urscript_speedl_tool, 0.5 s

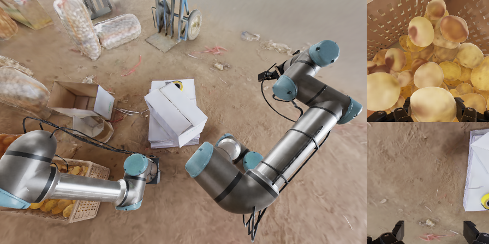R 419 583 533, 0 88 47, -100 -1 1, 87. L -862 1041 73, 7 99 -8, 76 -10 -64, 65. Camera 1299, -1 89 45, 100 2 0

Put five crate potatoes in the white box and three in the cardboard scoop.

speedl(in_tool([0.000, 0.000, 0.000, 0.00, 0.00, 0.00]), a=5) # right
rq_move(1) # right
speedl(in_tool([0.087, -0.078, -0.101, 0.00, 0.00, 0.00]), a=5) # left
rq_move(182) # left
